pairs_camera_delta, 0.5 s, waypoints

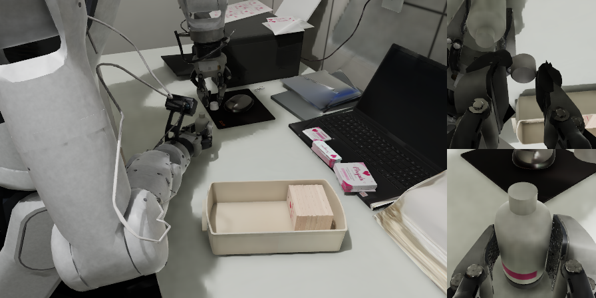R -53 -54 937, 37 -47 80, 93 21 -30, 40. L -24 -118 876, 8 85 52, 100 -7 -3, 18. Camera 551, 0 -82 -58

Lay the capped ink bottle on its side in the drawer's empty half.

R: position x=+0 y=+0 z=+0 rotation rx=+0.0 ry=-0.2 rz=+0.2 grip=-40 | L: position x=-33 y=+1 z=+11 rotation rx=+2.7 ry=-33.9 rz=-17.0 grip=-18
